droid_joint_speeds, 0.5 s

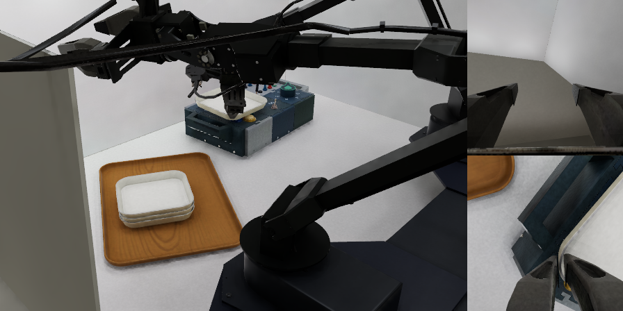R joints 34 31 -4 -29 58 5, 447 -65 117, 33 -24 -91, 65 -64 40, 3. L joints 16 -50 56 -17 -1 6, 302 382 414, 96 27 -8, -28 94 -19, 68. Camera -327 742 604, 61 -64 -48, -72 -69 0

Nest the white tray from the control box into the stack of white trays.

[0.14, -0.10, -0.03, 0.08, 0.05, -0.35, 1.00, 0.00, 0.00, 0.00, 0.00, 0.00, 0.00, 0.00]
